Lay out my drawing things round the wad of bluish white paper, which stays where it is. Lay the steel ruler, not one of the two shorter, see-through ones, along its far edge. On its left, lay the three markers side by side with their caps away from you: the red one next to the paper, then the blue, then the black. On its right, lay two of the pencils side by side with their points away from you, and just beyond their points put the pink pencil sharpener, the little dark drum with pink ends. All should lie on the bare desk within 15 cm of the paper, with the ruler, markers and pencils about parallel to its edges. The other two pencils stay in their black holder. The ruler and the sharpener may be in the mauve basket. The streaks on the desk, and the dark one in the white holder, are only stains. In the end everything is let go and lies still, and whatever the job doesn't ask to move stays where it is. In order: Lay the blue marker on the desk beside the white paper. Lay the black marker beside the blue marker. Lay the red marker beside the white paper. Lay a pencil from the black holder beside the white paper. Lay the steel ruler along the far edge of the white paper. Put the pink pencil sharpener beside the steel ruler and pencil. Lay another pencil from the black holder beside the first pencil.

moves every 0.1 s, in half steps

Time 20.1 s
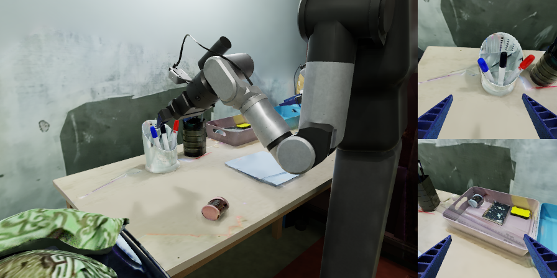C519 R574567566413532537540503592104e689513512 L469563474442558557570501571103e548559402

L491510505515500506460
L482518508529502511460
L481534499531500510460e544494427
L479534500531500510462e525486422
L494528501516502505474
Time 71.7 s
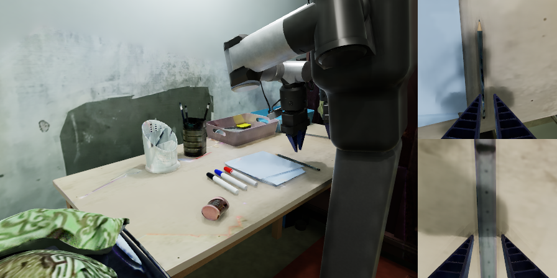C519 R634609569517598488443500418041e627473561 L578599505514599510579483559020e520518457

hold
hold
hold
R500502500
R500502500
hold
hold
hold
hold
R500502500
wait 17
R500500500500500500460
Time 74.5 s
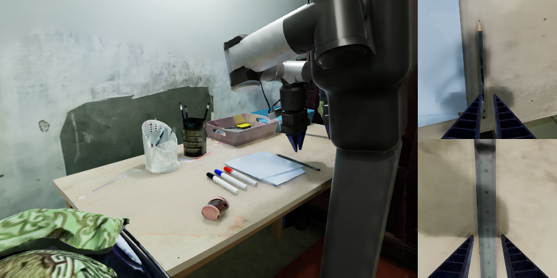C519 R634609569517598488443500418041e627474561 L578599505514599510579483559020e520518457

R500500500500500500460
R501496502500500500474
R503496501500500500476
R502498499500500500476
R503500498500500500476
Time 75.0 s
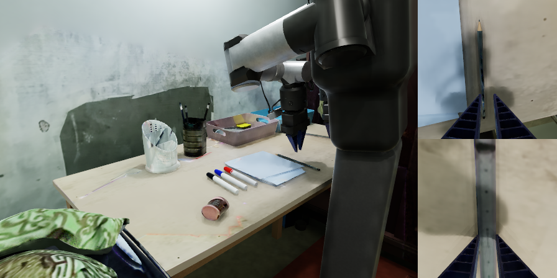C519 R634609570517598488443500418025e627473561 L578599505514599510579483559020e520518457

hold
hold
hold
hold
hold
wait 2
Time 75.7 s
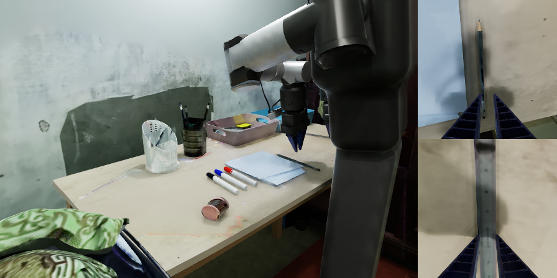C519 R634609570517598488443500418025e627473561 L578599505514599510579483559020e520518457

R500470500 L492498491498494501540
R500440500 L484498484497488502540
R497428499500502500490 L482500480497488502540
R497450499 L491500484497492502522
R498452501502510503490 L487500482495490503509
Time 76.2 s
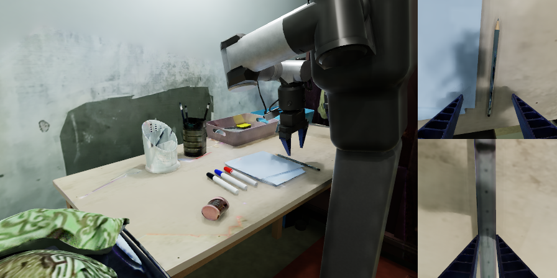C519 R634595570516598488442500419025e630461556 L574598502511599508574486566074e517518454

R500438500504518503490 L482500476495486503500
R499432498504518503490 L477500472493484504500
R491436491506524503490 L474500466490480503500
R483440486507532505490 L470498459490476503500
R468468472506530506490 L468498459491476505500
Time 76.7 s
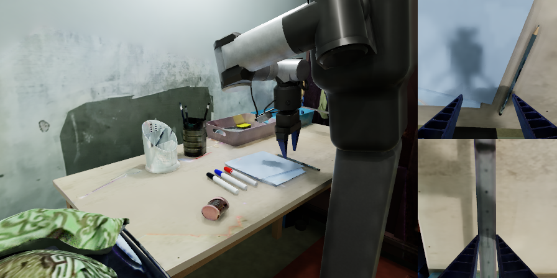C519 R631580567510599490424501435025e632448548 L567598494506600503560494580074e513517450

R457494460506526506490 L469496458490476503500
R453506449503524505490 L468498459489476504500
R453510449502526503490 L468498459490476506500
R453512449502526503490 L470496459491476505500
R452512447503524505490 L469496458491476505500
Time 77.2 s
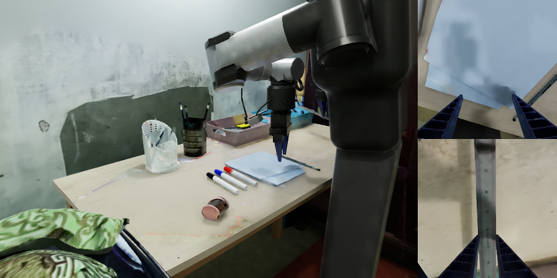C519 R618582556502600493410499456025e623445546 L557597483501600495540504592074e507516444

R452512447503524505490 L468498459491476505500
R452510447502526503490 L468498459490476506500
R452510447502526503490 L469498458491474508500
R453512446501524506490 L470498459493474508500
R451512450501524506490 L468498459493476508500
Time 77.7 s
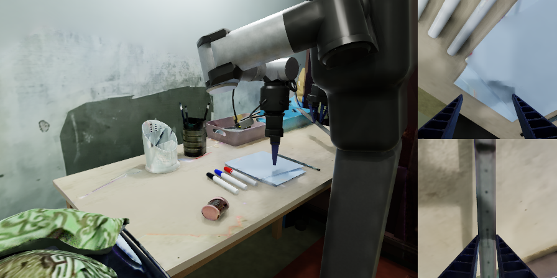C519 R605585543495600496402495480025e611447546 L548596473496599487516514598074e503515438

R449512455502524503490 L468498459493478508500
R446512461500524504490 L468498459493476508500
R445512464500524504490 L468498456493476508500
R440510472501524506490 L468498456491476509500e482476480
R438510475499524507490 L468498456491476509500e484472484
